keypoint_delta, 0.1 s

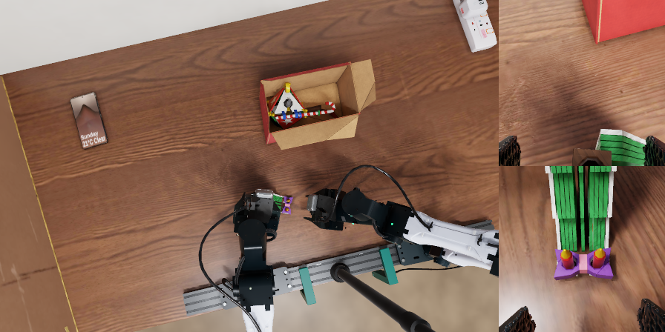R 162 968 10, -76 65 9, 13 1 99, 57. L 20 914 31, 7 63 78, 99 2 -11, 65. Camera 1043, 0 99 13, 100 0 0

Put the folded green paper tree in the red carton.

R497499501500499504499499495 L500506501503500496512504498
